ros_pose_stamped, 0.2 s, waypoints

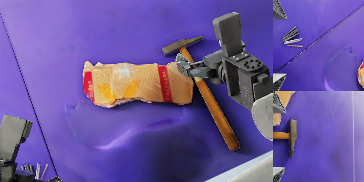R 430 -240 79, 72 1 -69, 1 -100 -1, 108. L 300 235 68, 15 -14 -98, -62 -78 2, 108. Camera 152 52 847, 29 -13 -95, -40 -92 0
right_pose: {position: {x: 0.4302, y: -0.2396, z: 0.0785}, orientation: {x: -0.920, y: -0.001, z: -0.392, w: 0.005}}
right_gripper: {position: 0.1080}
left_pose: {position: {x: 0.2998, y: 0.2350, z: 0.0684}, orientation: {x: 0.940, y: -0.326, z: 0.097, w: 0.043}}
left_gripper: {position: 0.1080}

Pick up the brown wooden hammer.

right_pose: {position: {x: 0.4327, y: -0.2353, z: 0.0755}, orientation: {x: -0.920, y: -0.001, z: -0.393, w: -0.001}}
left_pose: {position: {x: 0.3024, y: 0.2365, z: 0.0676}, orientation: {x: 0.938, y: -0.335, z: 0.081, w: 0.030}}
